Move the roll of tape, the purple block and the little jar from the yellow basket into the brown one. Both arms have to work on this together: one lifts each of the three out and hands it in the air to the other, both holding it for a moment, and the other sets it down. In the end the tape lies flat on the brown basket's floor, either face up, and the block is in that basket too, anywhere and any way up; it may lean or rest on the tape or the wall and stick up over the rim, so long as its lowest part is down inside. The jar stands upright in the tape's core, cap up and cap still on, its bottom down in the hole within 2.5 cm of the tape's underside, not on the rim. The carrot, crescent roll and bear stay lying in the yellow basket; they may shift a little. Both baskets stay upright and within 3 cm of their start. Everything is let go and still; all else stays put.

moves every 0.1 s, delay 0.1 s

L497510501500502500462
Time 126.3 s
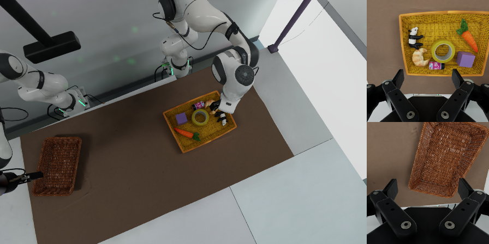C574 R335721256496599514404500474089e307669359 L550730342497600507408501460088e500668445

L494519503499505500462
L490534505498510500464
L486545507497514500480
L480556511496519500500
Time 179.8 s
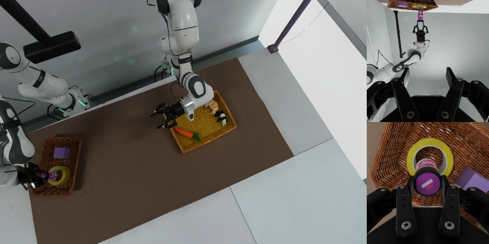C574 R314768258500600500453500588043e303667372 L460735323412500452548500412070e496667451

R501547501
R501547499
R501541498
R501535497
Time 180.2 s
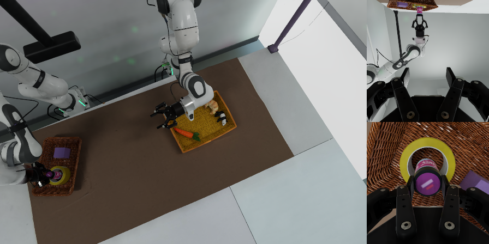C574 R314779259500600500453500588043e303667369 L460735323412500452548500412070e496667451

R501528497
R501522497
R501516497
R501511497
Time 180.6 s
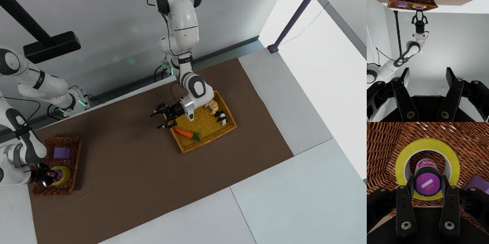C574 R314786259500600501453499588043e304667366 L460735323412500452548500412070e496667451

R501508497
R501507498
R501507498
R501507498
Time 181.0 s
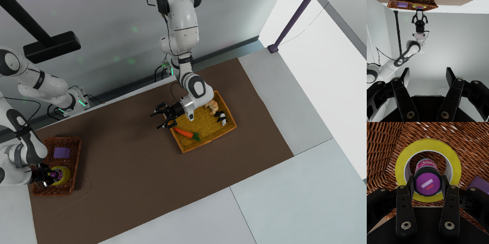C574 R314787259500600500453500588043e304667365 L460735323412500452548500412070e496667451

R501506499500500500524
R501504499500500500524
R501504499500500500524
R501503500501500500518
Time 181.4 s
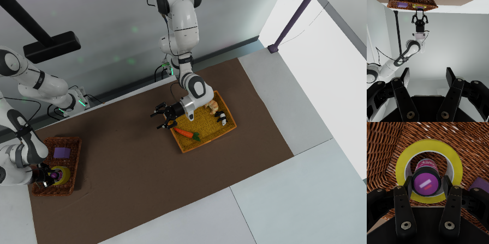C574 R314788259500600500453500588055e304668365 L460735323412500452548500412070e496667451

R500493500501500500505
R500482500
R499467499
R499454500
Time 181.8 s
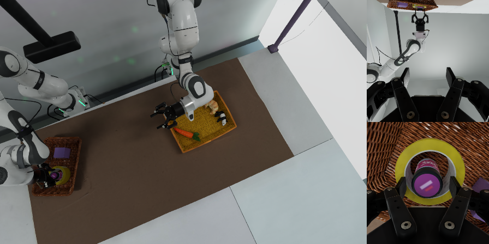C574 R314788258500600500453500588067e304668364 L460735323412500452548500412070e496667451

R499439503
R498428505
R498427507
R498429508
